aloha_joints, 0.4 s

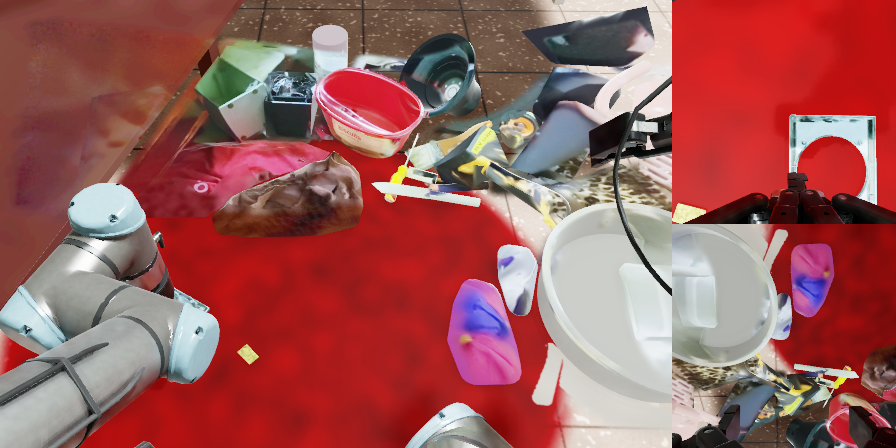R joints 45 -126 110 -95 -71 -41, 374 -318 429, 47 0 -89, 1 100 0, 88. L joints 71 -102 143 -128 -89 10, 317 287 64, -6 3 -100, 47 88 0, 0. Camera -4 -1 820, 59 2 -81, 2 -100 0
[1.246, -1.772, 2.498, -2.229, -1.561, 0.167, 0.01, 0.779, -2.197, 1.929, -1.659, -1.240, -0.723, 1.00]

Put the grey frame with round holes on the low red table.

[1.253, -1.772, 2.515, -2.256, -1.564, 0.175, 0.00, 0.779, -2.197, 1.929, -1.659, -1.240, -0.723, 1.00]
